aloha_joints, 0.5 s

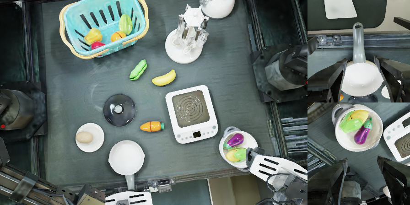R joints 55 2 16 -9 83 -2, -241 -267 152, 24 1 -97, 47 87 12, 50. L joints -42 29 -8 1 69 46, -300 113 66, 3 1 -100, -2 100 0, 46. Camera -132 11 712, 14 -2 -99, -14 -99 0
[-0.730, 0.507, -0.134, 0.019, 1.211, 0.805, 0.72, 0.966, 0.037, 0.271, -0.150, 1.444, -0.040, 0.79]

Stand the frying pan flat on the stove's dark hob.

[-0.709, 0.560, -0.085, 0.017, 1.120, 0.820, 0.71, 0.966, 0.036, 0.271, -0.150, 1.444, -0.041, 0.79]
